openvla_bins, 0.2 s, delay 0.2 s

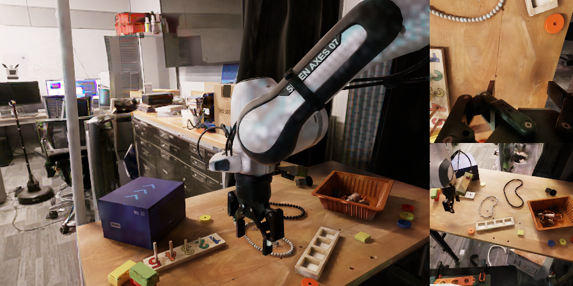R 83 217 607, 4 97 22, 57 16 -81, 76. Camera 466, -3 -97 -25

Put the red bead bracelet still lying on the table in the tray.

111 132 112 128 127 128 237
